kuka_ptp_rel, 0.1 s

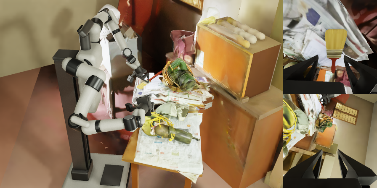R joints 14 53 32 -120 -43 -75 2, 379 -197 324, 33 94 -7, -26 16 95, 44. L joints -79 81 -117 -118 -52 15 -32, 293 331 120, 41 19 -89, -64 76 -13, 74. Camera 479 -1534 1276, -9 82 -56, 99 11 0

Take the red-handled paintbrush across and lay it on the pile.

R: GRIP(45.1)
L: PTP_REL {A1 -0.68, A2 5.71, A3 2.75, A4 -4.30, A5 -1.62, A6 -4.14, A7 -2.70}
L: GRIP(75.3)
